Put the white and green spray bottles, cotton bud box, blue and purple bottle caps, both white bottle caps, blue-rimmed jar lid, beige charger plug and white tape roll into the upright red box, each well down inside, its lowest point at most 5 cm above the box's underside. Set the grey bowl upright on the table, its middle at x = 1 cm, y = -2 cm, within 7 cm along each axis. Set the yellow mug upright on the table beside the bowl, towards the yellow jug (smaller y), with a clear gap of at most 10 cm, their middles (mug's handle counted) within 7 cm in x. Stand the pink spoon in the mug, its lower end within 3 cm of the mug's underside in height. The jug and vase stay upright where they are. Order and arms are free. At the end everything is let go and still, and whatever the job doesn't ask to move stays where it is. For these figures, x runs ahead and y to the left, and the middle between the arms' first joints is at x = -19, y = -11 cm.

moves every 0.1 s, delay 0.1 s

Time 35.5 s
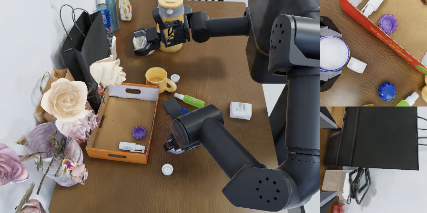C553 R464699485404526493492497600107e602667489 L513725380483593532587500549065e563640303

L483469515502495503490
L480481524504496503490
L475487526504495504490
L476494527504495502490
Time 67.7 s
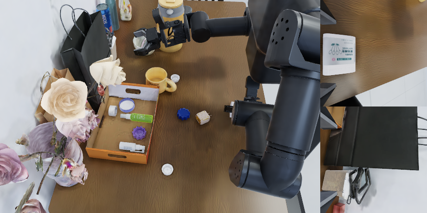C553 R464699485404526493492497600107e602667489 L581733424510577563599500485104e562651314

L502506508
L501506508
L501506508
L501505507
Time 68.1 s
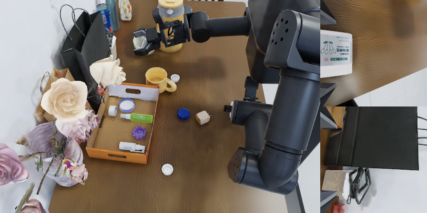C553 R464699485404526493492497600107e602667489 L582736426510577563599500485104e562654317

L501505506
L501504505e506504504
L501504505e506504504
L502504505
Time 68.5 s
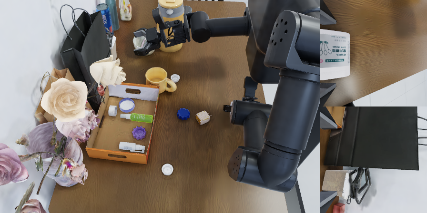C553 R464699485404526493492497600107e602667489 L582738428509577563599500485104e563655319

L502502504500500500460
L501500503500500500460
L500500502500500500465
L500499499500500500481
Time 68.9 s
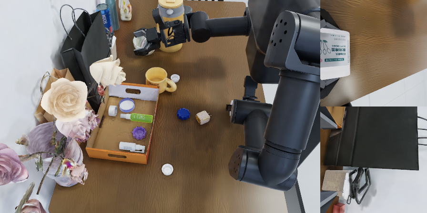C553 R464699485404526493492497600107e602667489 L582738429510577563599500485081e563656320

L500498500500500500481
L500499499500500500481
hold
hold
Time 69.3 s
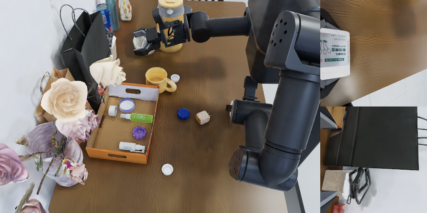C553 R464699485404526493492497600107e602667489 L582738429510577563599500485081e563655319

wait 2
L496486495500499500490
L493473490500498500490
L484473485500495500490
L476479482501492500490
L471487479500490500490
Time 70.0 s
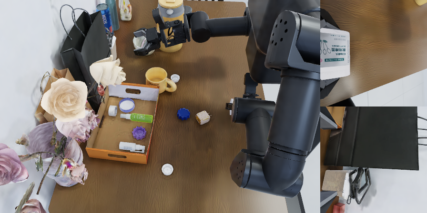C553 R464699485404526493492497600107e602667489 L577728423506576564600500491081e563650312

L470491479500490500490
L470492480500490501490
L470492480499489501490
L470492481500489500490
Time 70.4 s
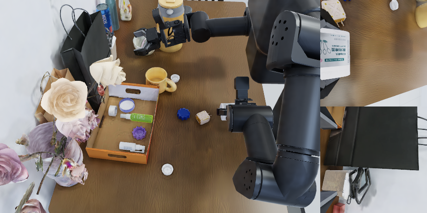C553 R464699485404526493492497600107e602667489 L565725415497577564600500505081e564642305

L470492482500489500490
L468493482499488500490
L468492484500487500490e508488490
L466492486500487501490e508490492
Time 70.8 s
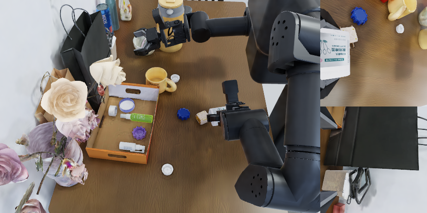C553 R464699485404526493492497600107e602667489 L554722409488577563598500520081e565637300

L468493487500486500490
L466492490500485500490
L465492491500485501490
L465492494500485501490
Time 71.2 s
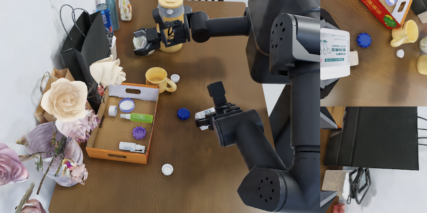C553 R464699485404526493492497600107e602667489 L541719404475577559592500539081e567634298

L465493495500484500490
L464493497500484500490
L464494497500484501490
L464494498500484501490
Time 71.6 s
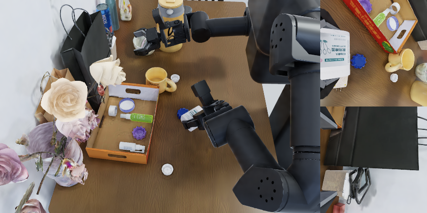C553 R464699485404526493492497600107e602667489 L527716401462577552580500559081e565635299

L464495499501485500490
L463495500501486500490
L462495500500486501490e499517513
L462496501500487501490e499519515
